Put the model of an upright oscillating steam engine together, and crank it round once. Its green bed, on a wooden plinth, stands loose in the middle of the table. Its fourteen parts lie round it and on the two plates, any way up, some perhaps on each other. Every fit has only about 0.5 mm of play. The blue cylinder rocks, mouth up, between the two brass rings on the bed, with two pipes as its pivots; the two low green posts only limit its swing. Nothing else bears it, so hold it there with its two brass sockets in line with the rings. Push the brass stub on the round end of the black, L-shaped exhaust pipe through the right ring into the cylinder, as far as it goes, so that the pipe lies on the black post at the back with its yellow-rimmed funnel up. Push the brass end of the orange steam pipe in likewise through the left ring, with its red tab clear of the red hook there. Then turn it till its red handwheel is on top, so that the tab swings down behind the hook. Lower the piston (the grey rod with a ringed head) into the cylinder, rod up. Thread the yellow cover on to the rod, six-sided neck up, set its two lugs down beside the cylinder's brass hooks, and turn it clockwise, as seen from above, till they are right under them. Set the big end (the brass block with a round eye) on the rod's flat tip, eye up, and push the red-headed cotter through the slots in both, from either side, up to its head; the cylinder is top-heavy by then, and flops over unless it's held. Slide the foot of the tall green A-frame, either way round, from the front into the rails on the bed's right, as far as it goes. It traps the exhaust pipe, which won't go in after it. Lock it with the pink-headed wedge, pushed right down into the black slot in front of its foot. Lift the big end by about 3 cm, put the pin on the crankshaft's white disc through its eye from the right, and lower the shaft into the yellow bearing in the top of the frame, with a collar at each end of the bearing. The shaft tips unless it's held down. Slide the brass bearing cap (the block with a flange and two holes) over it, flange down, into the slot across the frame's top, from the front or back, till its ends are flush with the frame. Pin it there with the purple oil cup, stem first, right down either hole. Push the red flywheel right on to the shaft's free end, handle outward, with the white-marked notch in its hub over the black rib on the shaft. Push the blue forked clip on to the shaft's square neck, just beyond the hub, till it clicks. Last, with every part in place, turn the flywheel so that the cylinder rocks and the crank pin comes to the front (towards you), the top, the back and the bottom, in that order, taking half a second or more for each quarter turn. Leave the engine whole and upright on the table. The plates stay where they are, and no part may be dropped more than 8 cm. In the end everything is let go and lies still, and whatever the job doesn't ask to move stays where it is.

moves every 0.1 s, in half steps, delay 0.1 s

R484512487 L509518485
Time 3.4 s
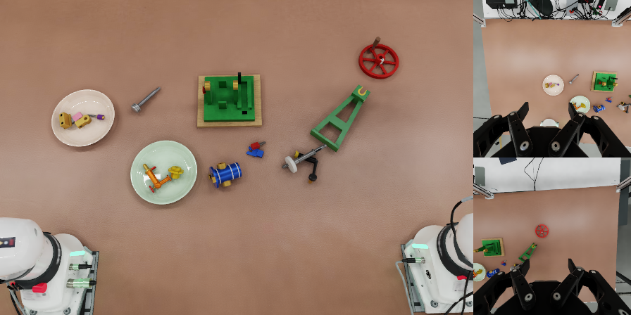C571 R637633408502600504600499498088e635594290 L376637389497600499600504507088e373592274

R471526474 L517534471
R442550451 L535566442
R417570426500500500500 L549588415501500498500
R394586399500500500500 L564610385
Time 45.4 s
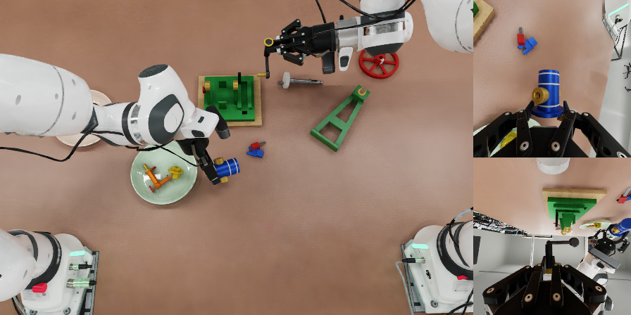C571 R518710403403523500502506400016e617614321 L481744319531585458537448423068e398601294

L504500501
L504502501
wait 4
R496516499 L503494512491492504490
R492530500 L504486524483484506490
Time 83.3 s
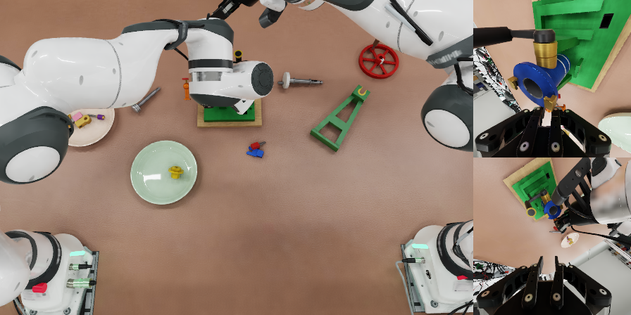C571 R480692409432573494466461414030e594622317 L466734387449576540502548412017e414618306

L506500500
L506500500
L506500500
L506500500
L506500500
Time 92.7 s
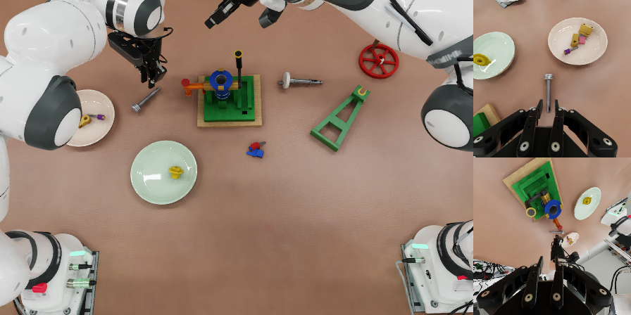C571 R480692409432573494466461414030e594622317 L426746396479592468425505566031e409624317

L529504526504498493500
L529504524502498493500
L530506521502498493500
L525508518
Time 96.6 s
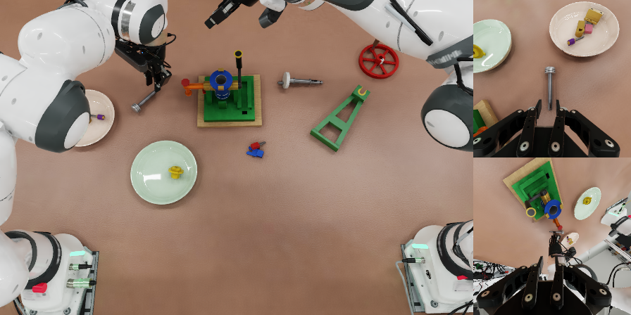C571 R480692409432573494466461414030e594622317 L429752396482594471424506565036e412626317

L491532496
L492530500
L491522506
L494518510e528522497
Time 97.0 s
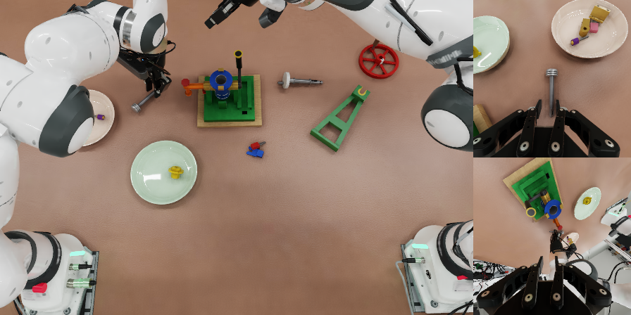C571 R480692409432573494466461414030e594622317 L428756394481594471424505565036e414626316

L497514511e528522497
L497514511
L497514511
L497514511
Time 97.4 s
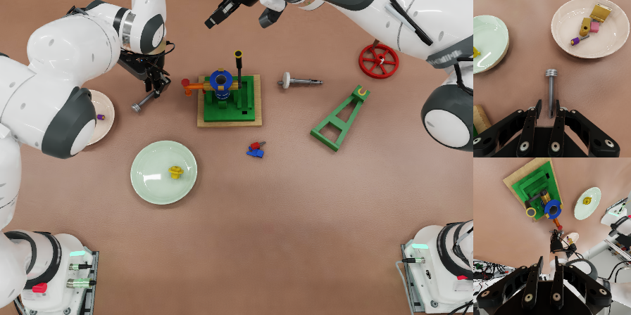C571 R480692409432573494466461414030e594622317 L428756393482594471424505564036e415627315

L497512511
L501510510
L502504510
L502500508
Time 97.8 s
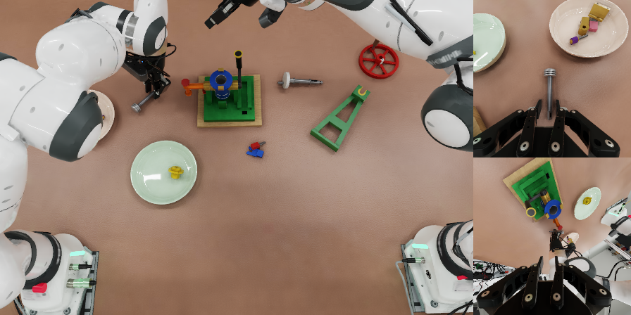C571 R480692409432573494466461414030e594622317 L427758394480594472424503565036e417628315

L501498506
hold
hold
L499498496
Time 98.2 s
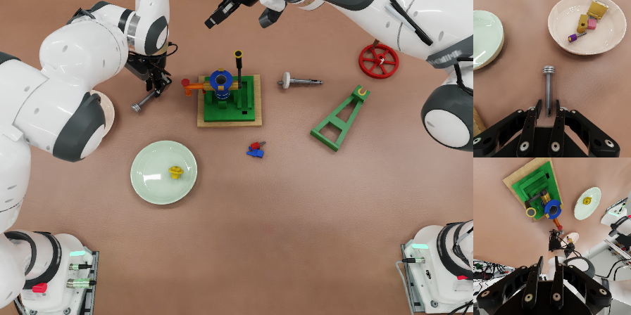C571 R480692409432573494466461414030e594622317 L428758395480594473425502566036e417629315

L499498494
L499498494
L499498494
L499498496
L499498496
hold
L500498498498500500464
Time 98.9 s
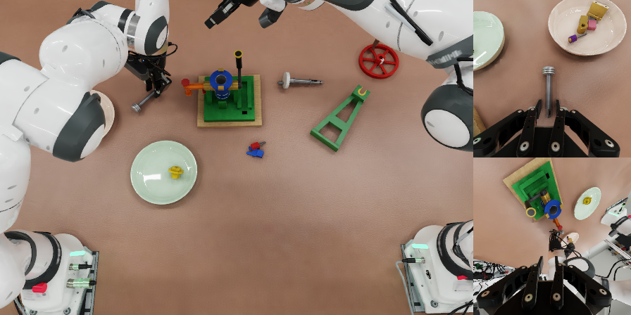C571 R480692409432573494466461414030e594622317 L427758395479594472424503565036e417629315

L501498498500500500464
L502498500500500500465
L502498500500500500481
L502498501500500500489
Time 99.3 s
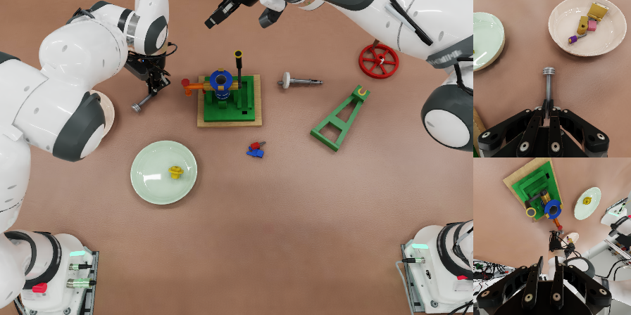C571 R480692409432573494466461414030e594622317 L427758395479594472424503565011e417629315

L502498501500500500489
L502498500500500500489
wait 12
L500488500
L500476500
L500456500
L498438500
L494434500e501472473
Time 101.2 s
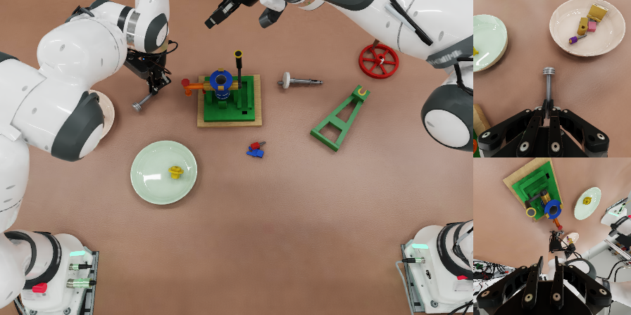C571 R480692409432573494466461414030e594622317 L429755395480594471424504565011e417628315

L489436499e507474469
L489458499
L497478495
L499494494
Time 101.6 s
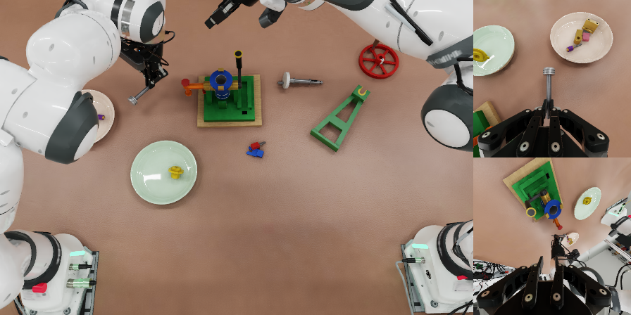C571 R480692409432573494466461414030e594622317 L428747395480594471424503565011e416625313

L497500495
L495500495
L495500495
L497502495
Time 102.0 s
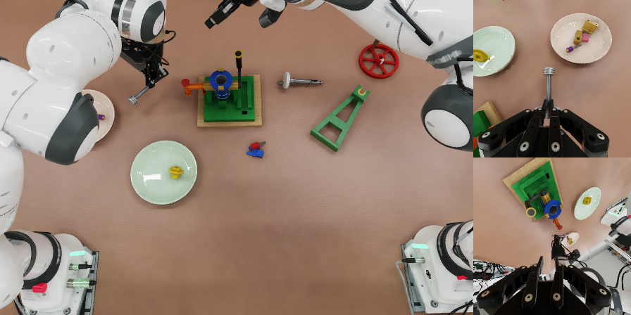C571 R480692409432573494466461414030e594622317 L428746395479594472424503565011e417625312

L499502496
hold
hold
hold
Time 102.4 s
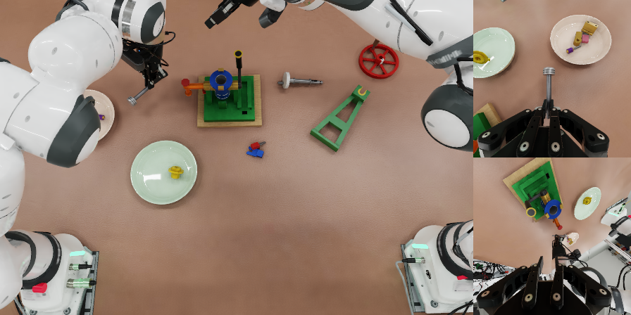C571 R480692409432573494466461414030e594622317 L428746394479594471424503565011e417625311

L501502504
L501502504
L501502504
L501502504
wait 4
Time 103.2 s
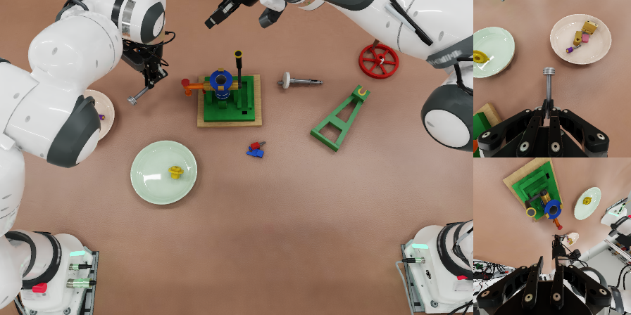C571 R480692409432573494466461414030e595622317 L428746395479594472424503565011e417625311

hold
R513510503496500509500 L493488487498512499490
R528520505494500518500 L485474475494524500490
R557538512490500534500 L478450454489546499490
R581554517487502545500 L470424438486562501490
R606568519483502556500 L469402427480578503490
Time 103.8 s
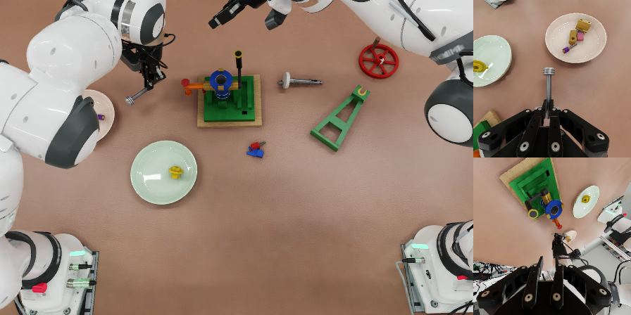C571 R483695410425565491471455415030e598622320 L427745393478593472434507575011e417623309

R620576517481502563500 L474390420476588504490
R613570515480502561500 L479390425472592505490
R597564517481502556500 L483396432470594505490
R566548514485502545500 L489404441468596506490
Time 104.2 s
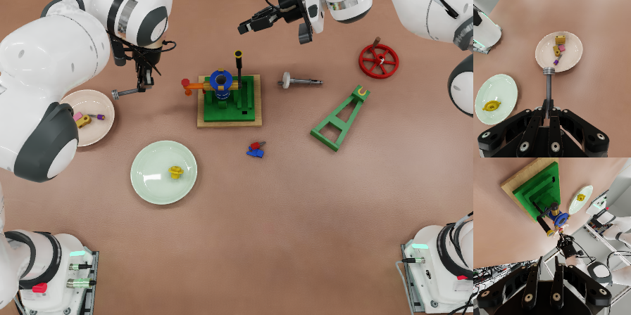C571 R502706414409539486487441420030e609624328 L425732384466590473473518595011e414614302

R538534511489502538500 L493410448469596508490
R509518504494504524500 L497414457468594510490
R492504502497504513500 L499414463468594510490
R484494502498502507500 L503414470466592513490
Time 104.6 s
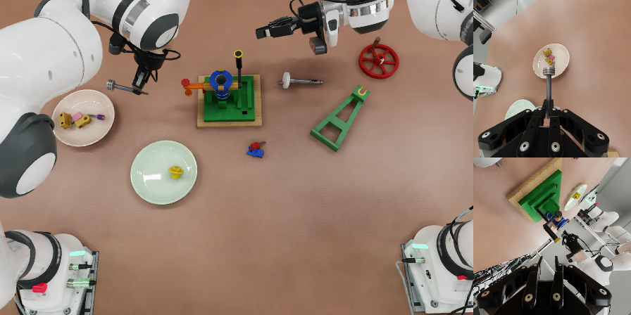C571 R511713415404522485498435424030e616629335 L426722376453586478520535592011e410609296

R484488502 L506414474467592515490
R489490505 L509414479465592517490
R491492506 L513414484463592518490
R494494508 L518416489462590520490
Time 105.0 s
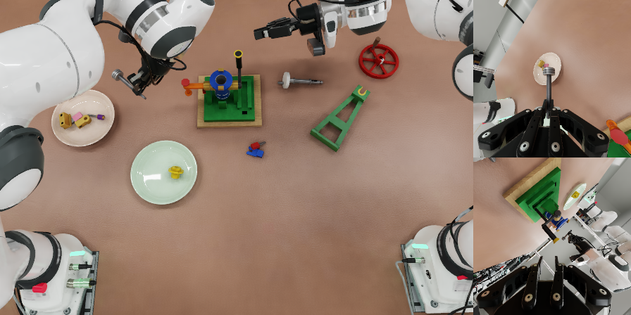C571 R510712415403520484499435424030e616630335 L430713371442580486557552564011e409606291

R498498507 L519416495462588522490
R500502506 L525416502463586524490
R500504506 L528416505461586526490
R499506504 L533416508462586530490
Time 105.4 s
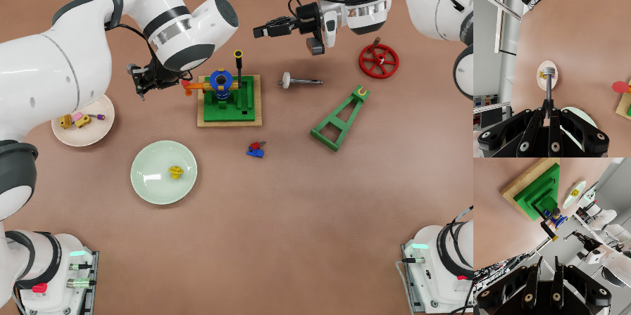C571 R509711415403519485499435424030e617630335 L434705367432573497572567518011e410605288

R497506503 L538418511461584533490
R497506503 L543420514461582535490
R497504503 L546422517460580537490
R499502502 L549426523461578541490
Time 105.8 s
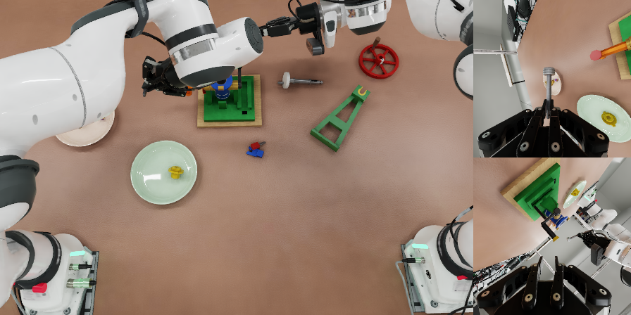C571 R509711415403519485499435424030e617630335 L441698366425566511560574470011e412605285

L554430526461578543490
L561436530460576547490e529518501
L568442534461574549490
L576450541462570553490
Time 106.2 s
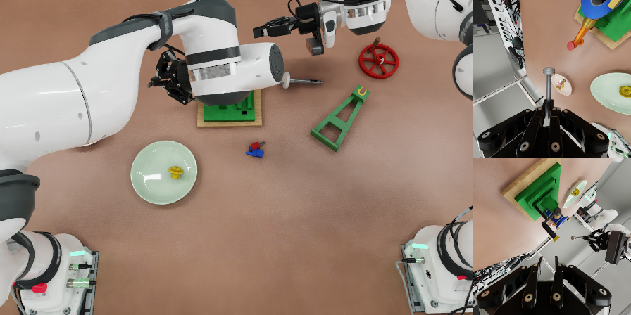C571 R509711416403519485499435424030e617630335 L448692366422557528526568432011e414606283

L580456548463568557490
L588464554464566561490
L595472556464564563490
L607484564467562564490
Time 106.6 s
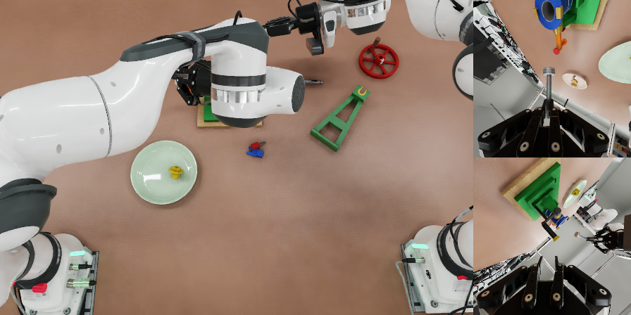C571 R509711416403519485499435424030e617630335 L459689369423546544480549415011e419609283

L617494569468560568490
L625512578473552565490
L631530586476548562490
L608542578487534547490
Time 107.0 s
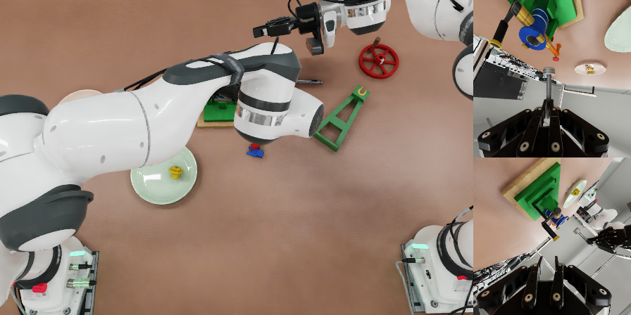C571 R509711416403519485499435424030e617630335 L473692377427533559443517420011e428618285

L585548565496522532490
L555542548502512518490
L538532538506506509490
L527506532509504502490
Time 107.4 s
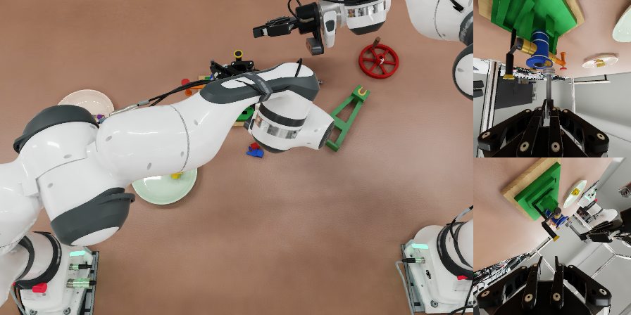C571 R509711416403519485499435424030e617630335 L482703382429526565433500426011e437631287

L522490530508504500490
L519486526508504498490
L517486527508504498490
L517486525508504498490
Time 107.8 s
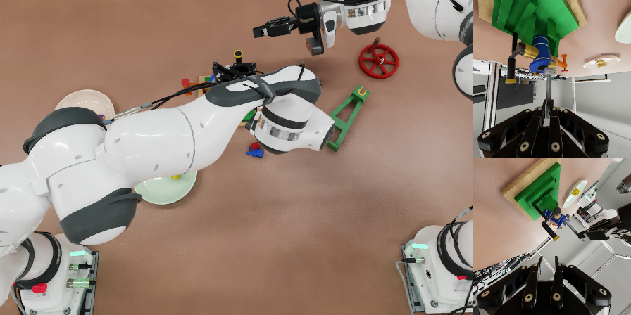C571 R509711416403519485499435424030e617630335 L483705383428525565432499426011e439633288

L517486525508504498490
L514486521508502498490
L510490514
L508496506
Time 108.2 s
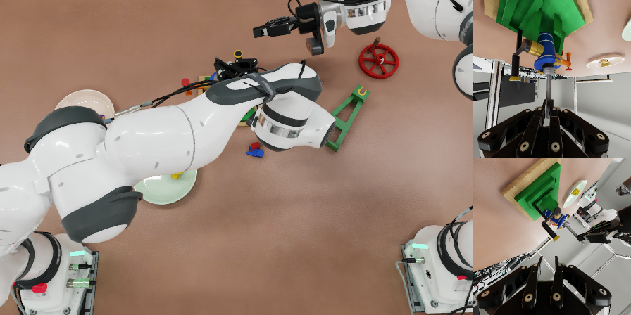C571 R509711416403519485499435424030e617630335 L485703386430524567431501427011e439634289

L504498499
L499498496
L497496495
L495496495
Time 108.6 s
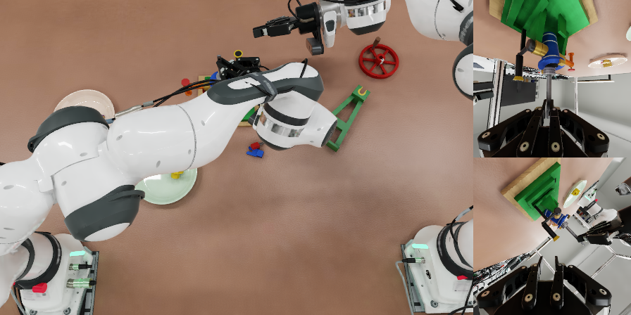C571 R509711416403519485499435424030e617630335 L486703387430524567431502428011e439635289

L495496497
L497496497
hold
hold
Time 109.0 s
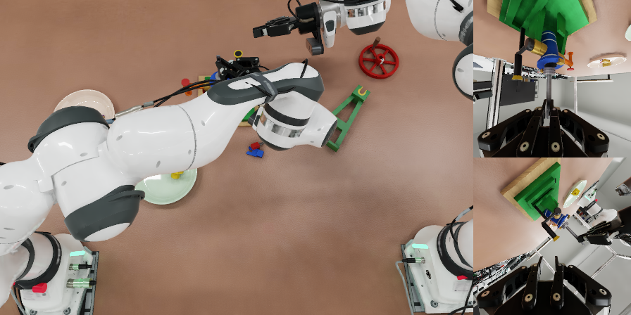C571 R509711416403519485499435424030e617630335 L485703386430524567431502427011e439635289

hold
L499500496502502501490
L500500492506502500490
L499502488511502501490
L499504486511504501490
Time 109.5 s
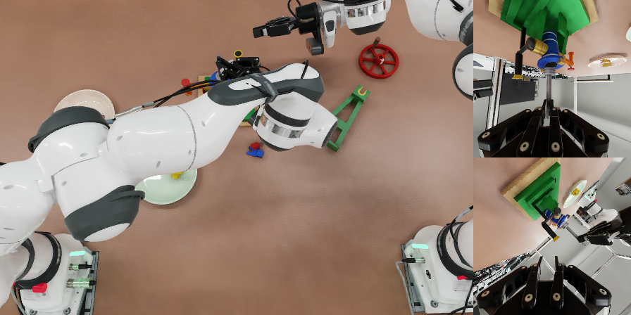C571 R509711416403519485499435424030e617630335 L486703386430523567432504427011e440635289

L496504484511504503490
L496504484513504503490
L495504487513504503490
L495502487513504503490
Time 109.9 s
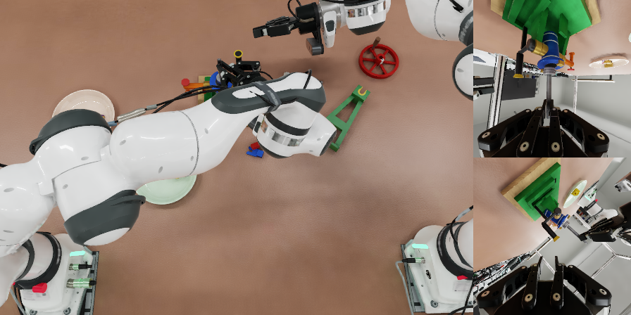C571 R509711416403519485499435424030e617630335 L486703384431519570431508429011e440635288

L493502489513504503490
L493502489513502503490
L493502489513502503490
L493502489513502503490
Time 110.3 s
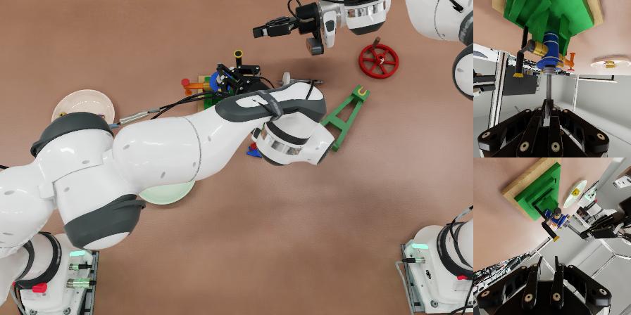C571 R509711416403519485499435424030e617630335 L486704382431515571430513430011e441635287

L494500493509502504490
L493498498507502504490
L494498501
L493498504
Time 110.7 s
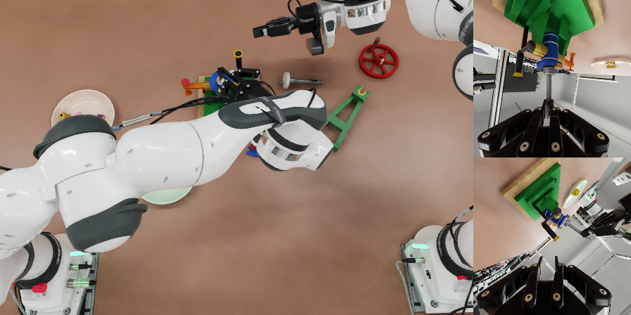C571 R509711416403519485499435424030e617630335 L486704380432512572429515431011e441636286

L493498504
L493498504
L496500501
hold
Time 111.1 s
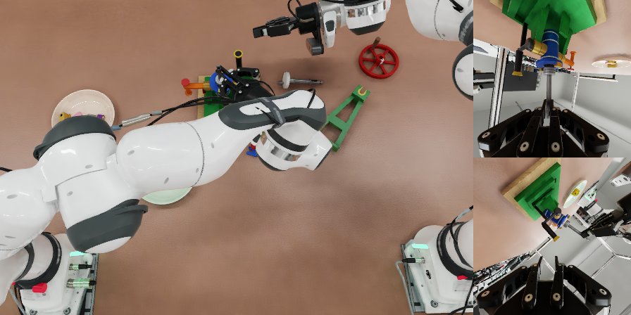C571 R509711416403519485499435424030e617630335 L485704381432510572429515431011e441636285

hold
hold
L501502504
L501502504
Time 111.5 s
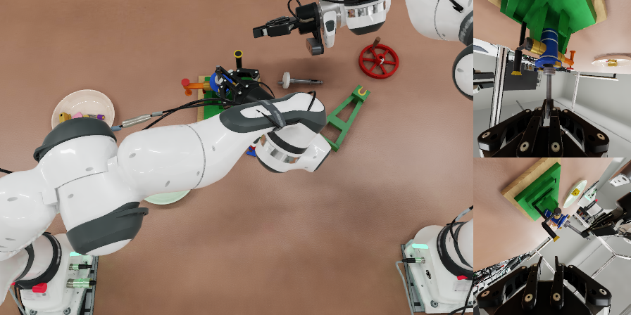C571 R509711416403519485499435424030e617630335 L485703380432509573429515431011e442636285

L501502504
hold
hold
hold
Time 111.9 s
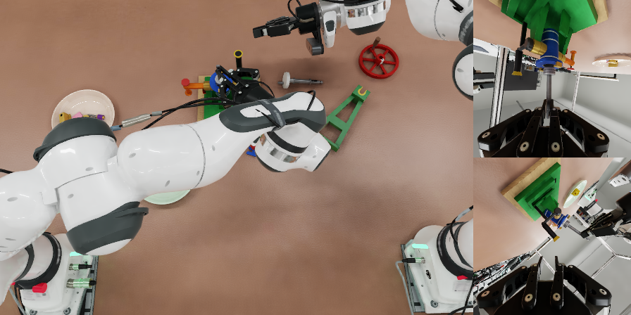C571 R509711416403519485499435424030e617630335 L485704381432510573429515432011e442636285

hold
L498504500
L499506502498498499490
L499506502
L499508502
L498508500
L500510500
L500510500
L500512500
L500514502
L499518502
L499516502
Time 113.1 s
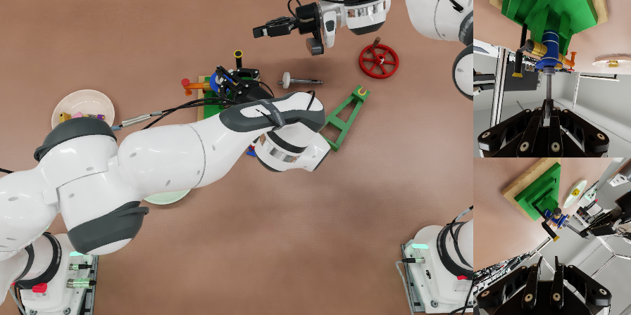C571 R509711416403519485499435424030e617630335 L485705381432510573429515432011e442636285

L500512502
L500508500
L500508500
L500508500
L500508500
L500508500
L500506500
L500506500
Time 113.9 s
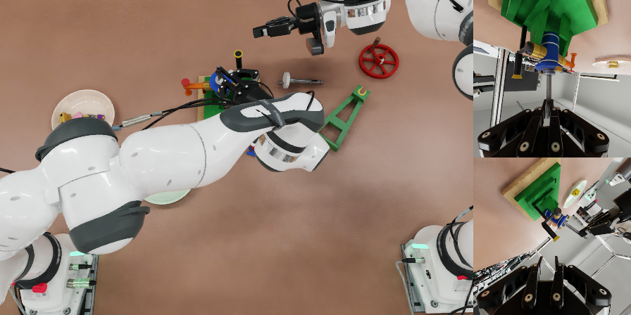C571 R509711416403519485499435424030e617630335 L485706382432510573429515432011e442637285

L500504498
L499504496
L500502494
L500502494
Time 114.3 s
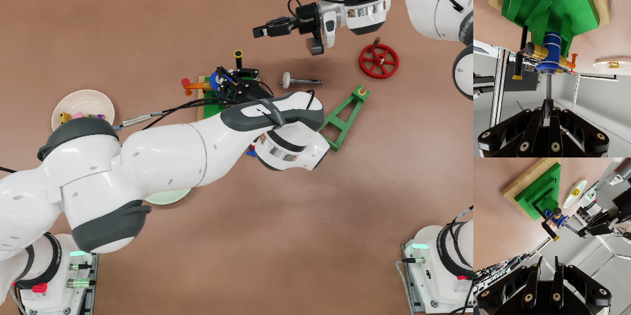C571 R509711416403519485499435424030e617630335 L485706382432510573429515431011e442638286

L499500494
L499500496
L499500496
L499498496
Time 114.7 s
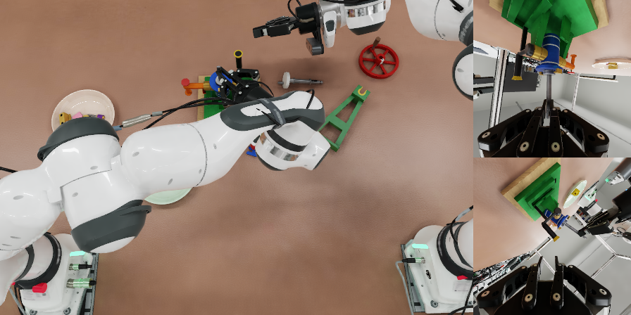C571 R509711416403519485499435424030e617630335 L485707382432511572429515431011e442638286

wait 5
L499508502
L499520504
L500530506
L500538508
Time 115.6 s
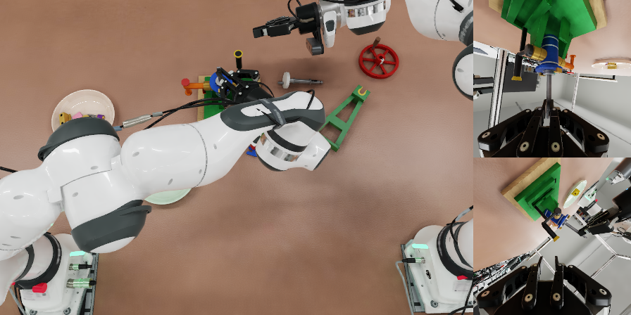C571 R509711416403519485499435424030e617630335 L485707381432511572429515431011e442638286

L499544511
L499548513
L500552515
L500552515
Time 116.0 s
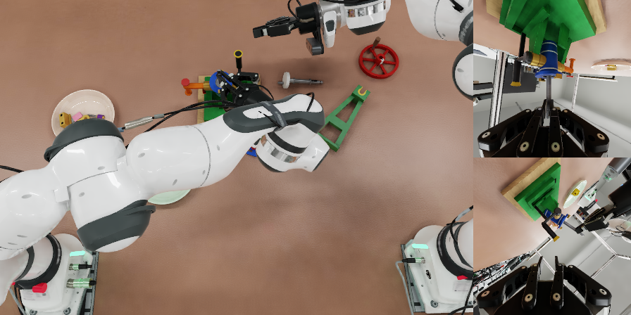C571 R509711416403519485499435424030e617630335 L485711382431510572430514431011e443641286

L499542513
L499538511
L499534511
L500532508
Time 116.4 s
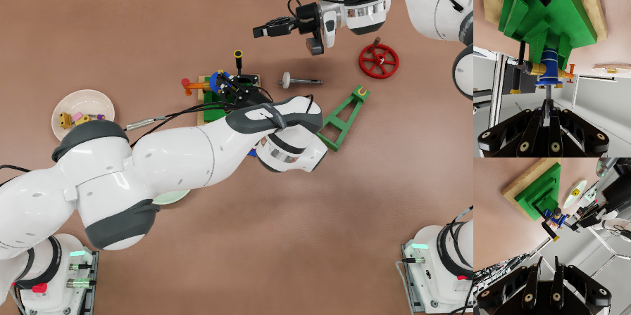C571 R509711416403519485499435424030e617630335 L485715383431510572430515430011e444644287

L500530508
L500530508
L500532508
L500528508
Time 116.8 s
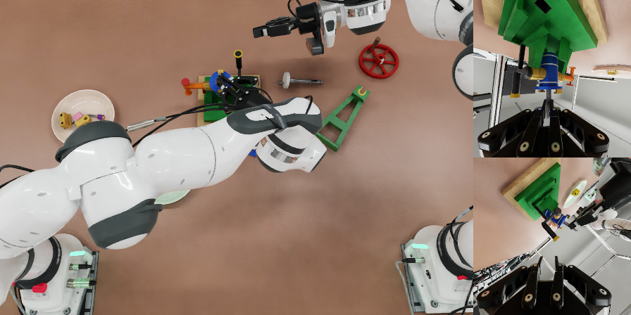C571 R509711416403519485499435424030e617630335 L485718384431510572430514430011e445646288

L500522506
L500518506
L500514506
L499514504
